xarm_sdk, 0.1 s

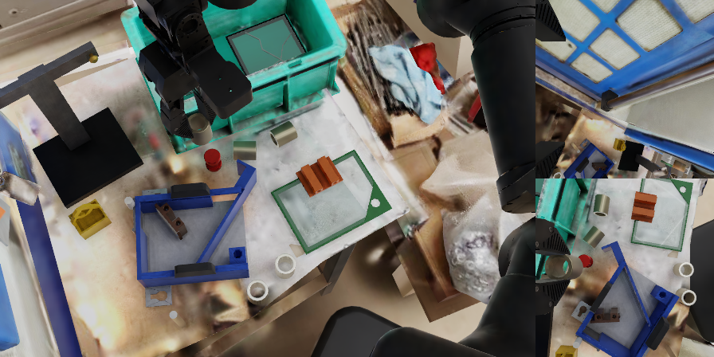R 459 -287 193, -8 4 -100, 41 91 0, 28. L 265 227 540, 56 -11 -82, -18 -98 1, 108. Camera 178 19 1032, 16 -31 -94, -88 -47 0
right.set_servo_cartesian([459.2, -287.2, 193.0, 180.0, -5.0, 156.1])
right.set_gripper_position(218)
left.set_servo_cartesian([265.0, 227.4, 539.9, 179.2, -34.9, -9.6])
left.set_gripper_position(850)

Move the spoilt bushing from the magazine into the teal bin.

right.set_servo_cartesian([469.2, -305.5, 201.7, 179.7, -4.5, 152.9])
right.set_gripper_position(0)
